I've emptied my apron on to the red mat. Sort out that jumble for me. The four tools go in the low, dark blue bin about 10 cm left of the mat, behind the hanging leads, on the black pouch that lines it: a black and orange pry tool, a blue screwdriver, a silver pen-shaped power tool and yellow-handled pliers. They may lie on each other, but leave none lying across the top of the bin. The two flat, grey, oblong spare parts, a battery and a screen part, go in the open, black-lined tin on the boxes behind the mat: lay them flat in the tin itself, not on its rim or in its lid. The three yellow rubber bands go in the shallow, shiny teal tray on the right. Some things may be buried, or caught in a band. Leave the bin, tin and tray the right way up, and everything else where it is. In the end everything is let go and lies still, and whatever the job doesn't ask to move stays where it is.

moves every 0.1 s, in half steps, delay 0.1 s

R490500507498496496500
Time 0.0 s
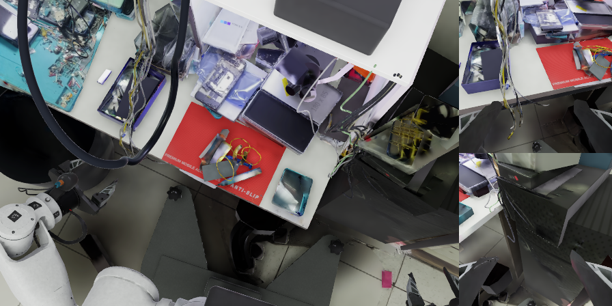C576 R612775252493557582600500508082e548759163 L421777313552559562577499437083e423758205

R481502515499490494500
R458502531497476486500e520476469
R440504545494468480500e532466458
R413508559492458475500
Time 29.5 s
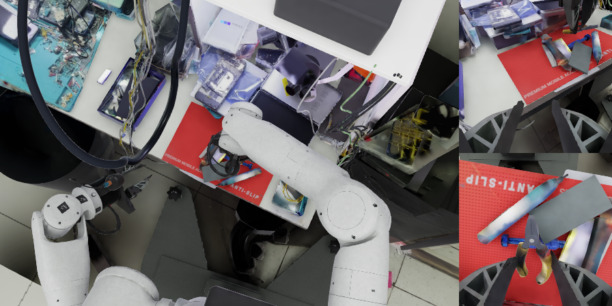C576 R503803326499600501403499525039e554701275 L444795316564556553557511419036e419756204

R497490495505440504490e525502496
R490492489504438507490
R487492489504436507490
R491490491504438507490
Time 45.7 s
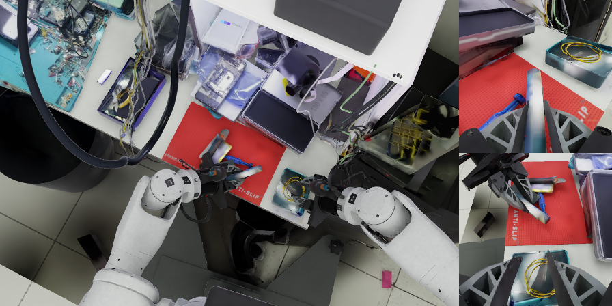C576 R537785302441574531547500588033e614703220 L508804315578556527533500405019e426766224

L494456488
L495472491
L497488495
hold
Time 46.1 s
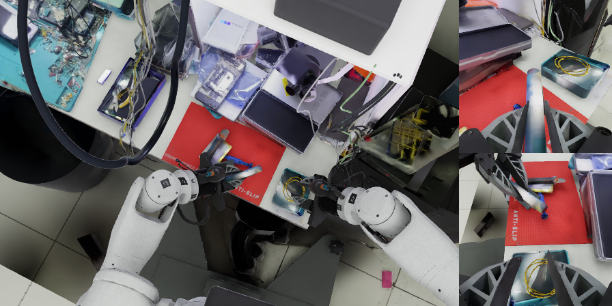C576 R537785302441574531547500588033e614703220 L508796313578556527532500405019e424765223

hold
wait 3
R492502502500498496500 L488500502502498499490
R482504505503494492500 L474500502503496501490
R458506511505486484500 L446502505504490503490
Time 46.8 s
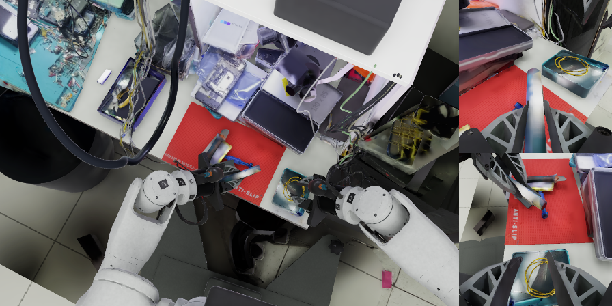C576 R536786302442576531546499589033e613703222 L506796313578556528533500406019e423764221

R442510514505480475500 L423500508505486504490
R415512519506472468506 L395504510505480506490
R403516526508468460506 L380504513508476507490
R396518529509464457509e412506629 L372506510506476508490
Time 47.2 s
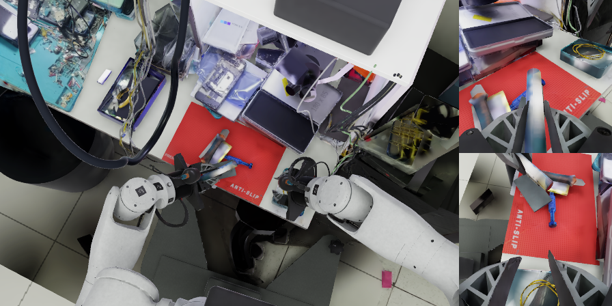C576 R522789305455586525530488595036e606701239 L488795316573557539544506410019e420760214

R396518529509464457507e389504625 L372504510506476508490
R394520526507466461509 L373504512508476507490
R399520528507466458506 L373502512508476507490
R422518527507472462506 L370502511499474503490
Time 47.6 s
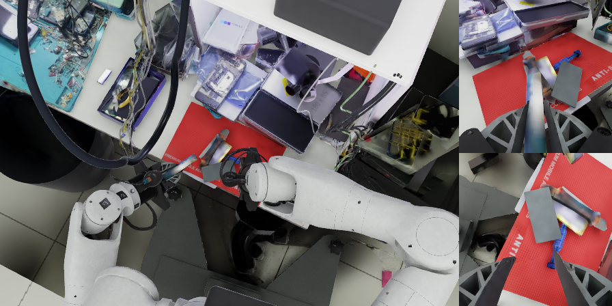C576 R501794311478595521498478598048e583700264 L462795319562557554558514420019e417755204

R435514523507478469500 L373498512491476496490
R463510519505486479500 L373494516486478491490
R477506512502490487500 L371490520483478489490e479502529
R496504509501498493500 L373486525485478488490e473504539
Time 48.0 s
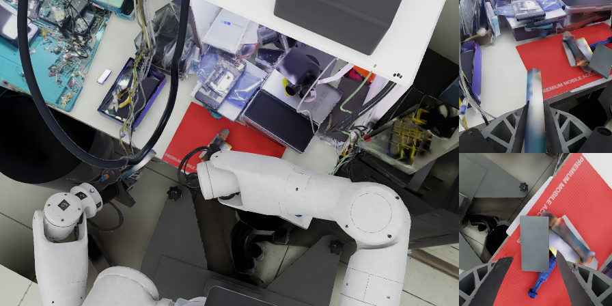C576 R488796314493597522479477595052e560696274 L436794320555559559571504430019e414753204

Re483480502 L374484532485476488490
R504500503e487476500 L395490559483482484490
R505498506 L416494589485488481490
R505500504 L456496615490496480490
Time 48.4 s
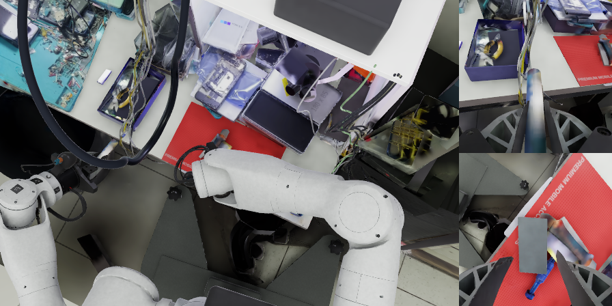C576 R487796315494597522479477595052e556693275 L413793329554561558580486441019e407753217

L488500628493500481490
Re490480498 L524500623484502479490
Re488476499 L542502611477502478490
R505498504 L562500596473504478490
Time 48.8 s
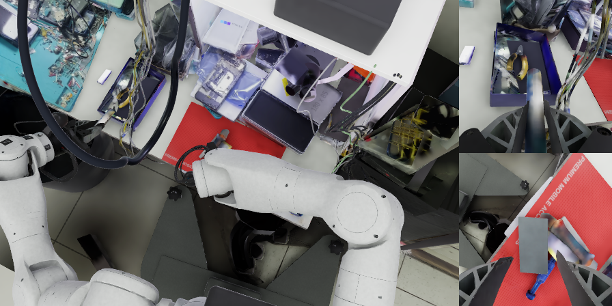C576 R488797315495597522479477595052e555692275 L412796351562559551577467445019e401750244

L576502585467504476490
L576502577469504480490
Re488480499 L573500570472504481490
Re486476498 L557504554484502486490
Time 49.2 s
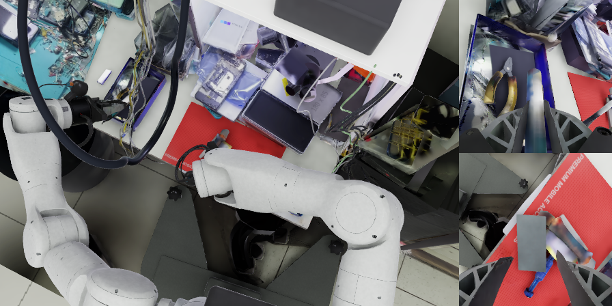C576 R488797315495597522479477595052e554691275 L426800365573560534568443455019e407744269

L545508544496500493490
L531516525
L524516515
L513510507500500500514
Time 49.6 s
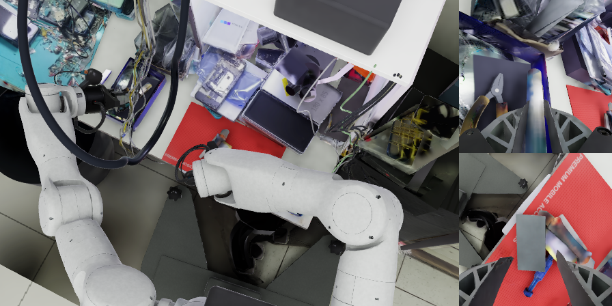C576 R488796315495597523479477595052e553688275 L434803371576558531565437458019e414739283

Re490488498 L506502503500500500509
Re493488499 L502498504500500500506e498490505
L501500502e498490505
L497502499
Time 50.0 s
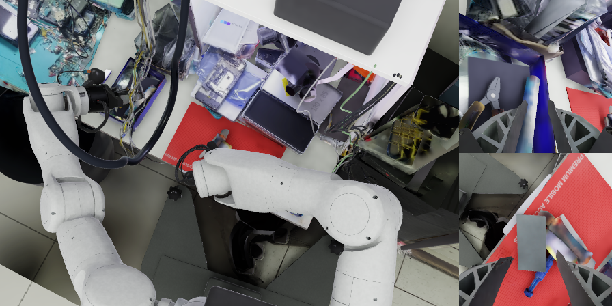C576 R488796315495597523478477595052e552687274 L436804372576557531565437458028e415738284

hold
hold
L501504497
hold
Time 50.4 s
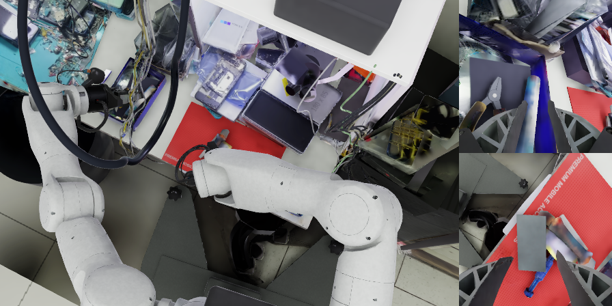C576 R488796315495597523479477595052e552687274 L435804372576558531565437457028e415738284

hold
hold
hold
R498510501 L495492498500500500507
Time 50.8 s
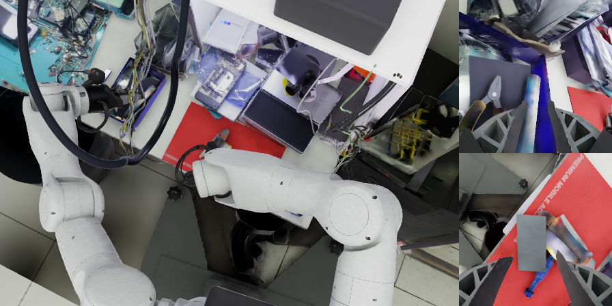C576 R488796315495597523479477595052e552687275 L435804372576558531565437458028e415738284

R497518504 L492484497500500500507
R497538508497500499500 L476468488503502501500
R496552513 L461458477
R498550510497500499500 L439470457521502518500
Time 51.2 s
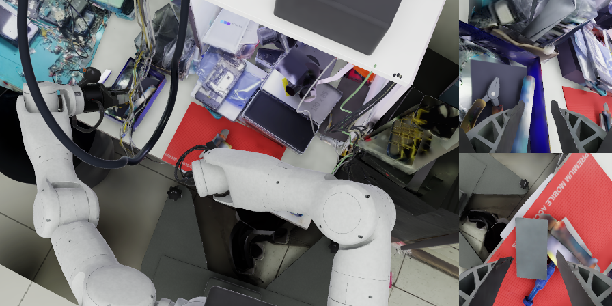C576 R487800316495597522478477595052e550690275 L434800371576557531565437457034e412738281

R499540507 L430482439539504536500
R501532506 L424498411541508544500e419518337
R499528503 L428504405540508542500e439504344
R499520503 L447508394532506535500
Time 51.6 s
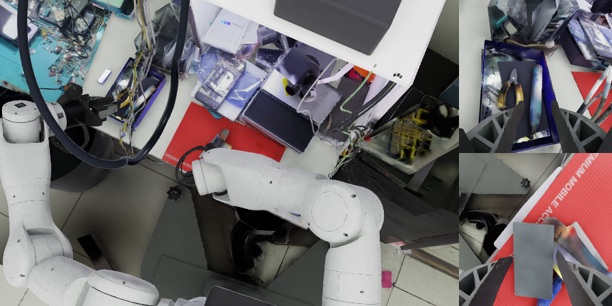C576 R487810317495598521478479595052e547696276 L419793361563562547575469441034e398743254

R501514502 L465510385525502526500
R502506504500500500460 L494512379517500516500
R502502504500500500460e509514500 L515512377511498508500
R501500502500500500460e509514500 L545510391512506505500
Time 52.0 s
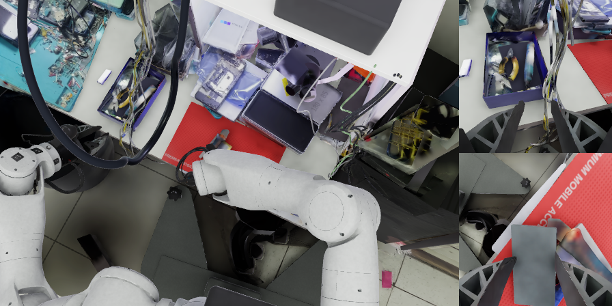C576 R487812317495598521477479595044e546698276 L415792340553562558577494436034e396745225

R500500500498502501460 L566510405513514507500
R501492502498502501460 L588508427514522506500
R501484502 L599508444513526504500
R500464500 L590506460513524502500
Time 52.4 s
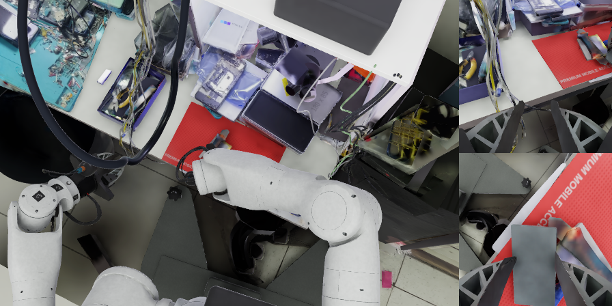C576 R487811317495598520478479595044e547698276 L430794323557559557568505427034e402745207

R498452496 L575504467511522503500e519508481
R495444494 L550504479506514503500e517508489
R495442487 L533498490504508500500
R494456489 L517496498
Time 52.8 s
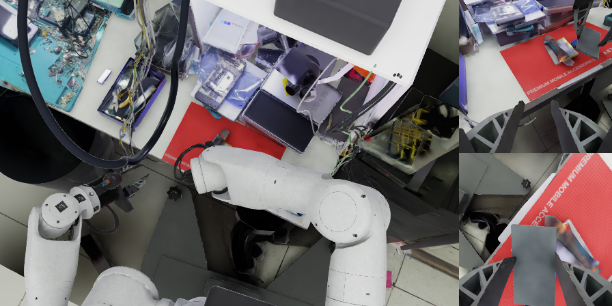C576 R486802316495598520478479595044e549693275 L443795317563557553558511419034e405746203

R496472493 L506498499
R500488496
R499494498
hold
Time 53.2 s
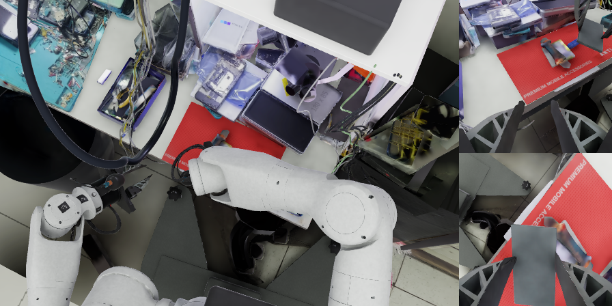C576 R486797314495598520478479595044e551689275 L444795316564556553557511419034e406746203

hold
R506492508502506499490 L512500505498498496500
R512484514502512499490 L523500509495494496500
R524470533504526500490 L553498520489488488500
R537456549508538498490 L576498528485486483500
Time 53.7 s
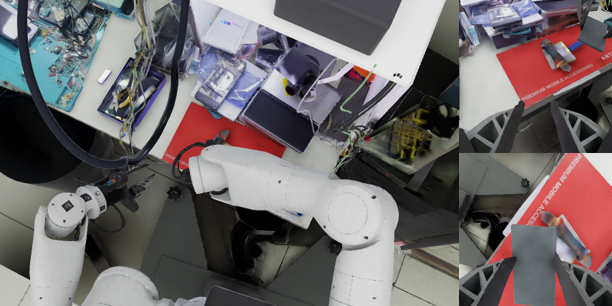C576 R488795316497598521485479597044e552689275 L447795317563556553561507421034e407748204

R555458571511548499490e516490496 L601496538482482478500
R565464586512554501490e512498498 L614496542477478474500
R580478598510550497490 L611492539480480474505
R578494594509546500490 L595490536484482479505
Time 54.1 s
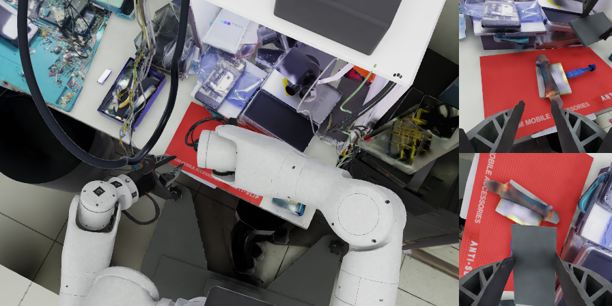C576 R498788328506596527514473595044e554688274 L464797323563556553570487430034e414755209

R578504590508544498490 L568490526490488485500
R577504588507542496490e467514506 L545490517494494489500
R563508573506534499490 L518496509497498495500
R551510559506524499490 L506498503
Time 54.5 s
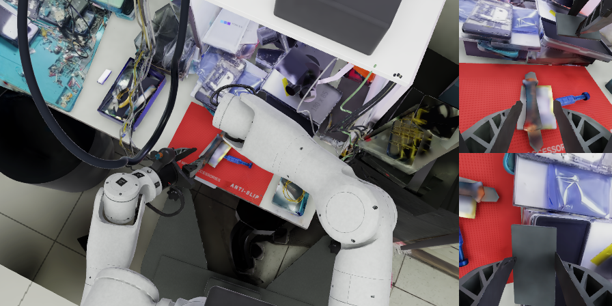C576 R515788349516595528546468583044e551691275 L478796328564554555575473439038e424763214

R531524533502512499490
R516532523e470518502
R509530509e474510502
R510518506
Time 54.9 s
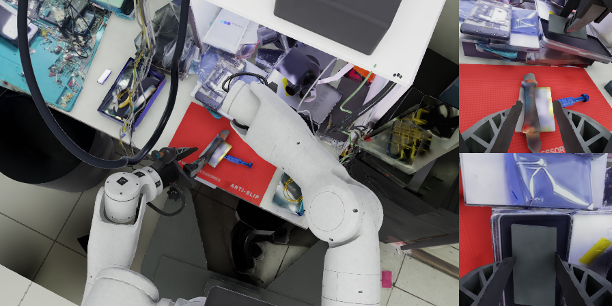C576 R520793355518594528552467579044e546696276 L479796328564554554574473439038e425763214

R506510503501502497514
R501504502500500500510
R500502500500500500507
hold
